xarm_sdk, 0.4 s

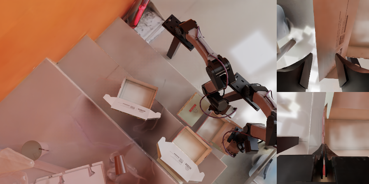R 129 236 -95, 3 76 -65, 99 7 13, 1. L 177 395 -25, 30 15 -94, 8 -99 -13, 52. Camera 522 -57 1543, -9 -8 -99, -69 73 0
right.set_servo_cartesian([128.6, 235.9, -95.3, 169.0, -48.6, 102.5])
right.set_gripper_position(10)
left.set_servo_cartesian([177.4, 395.1, -24.6, -172.3, -17.8, 2.5])
left.set_gripper_position(505)

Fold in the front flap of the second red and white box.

right.set_servo_cartesian([128.9, 236.2, -95.2, 169.0, -48.6, 102.5])
right.set_gripper_position(3)
left.set_servo_cartesian([180.8, 410.3, -53.1, -168.1, -18.7, 1.2])
left.set_gripper_position(504)
